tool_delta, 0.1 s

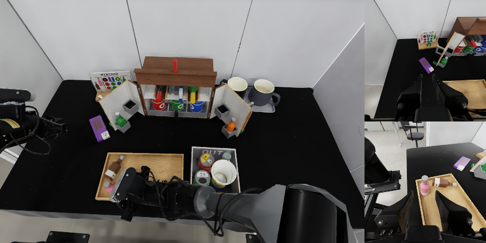R -182 565 149, -81 55 20, 25 0 97, 51. L -341 412 284, 3 73 68, 100 0 -5, 22. Camera 638, 0 82 57, 100 0 0

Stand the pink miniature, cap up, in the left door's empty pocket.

R501500525500500500499 L500500500500500500501
